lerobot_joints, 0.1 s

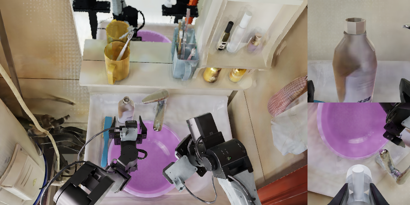R joints 22 82 103 -89 -4 -114, 257 -135 295, 32 20 -92, 63 69 37, 23. L joints -38 121 49 71 -41 0, 454 35 129, 100 6 0, 6 -100 0, 92. Camera -8 28 1058, 50 -9 -86, -3 -100 9
{"right_j1.pos": 21.9, "right_j2.pos": 81.9, "right_j3.pos": 102.6, "right_j4.pos": -88.6, "right_j5.pos": -3.6, "right_j6.pos": -113.8, "right_grip.pos": 23, "left_j1.pos": -37.9, "left_j2.pos": 120.5, "left_j3.pos": 49.2, "left_j4.pos": 70.8, "left_j5.pos": -41.3, "left_j6.pos": -0.2, "left_grip.pos": 93}

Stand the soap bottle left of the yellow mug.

{"right_j1.pos": 21.9, "right_j2.pos": 81.9, "right_j3.pos": 102.6, "right_j4.pos": -88.6, "right_j5.pos": -3.6, "right_j6.pos": -113.8, "right_grip.pos": 9, "left_j1.pos": -35.8, "left_j2.pos": 127.2, "left_j3.pos": 53.6, "left_j4.pos": 77.4, "left_j5.pos": -38.5, "left_j6.pos": 3.8, "left_grip.pos": 94}
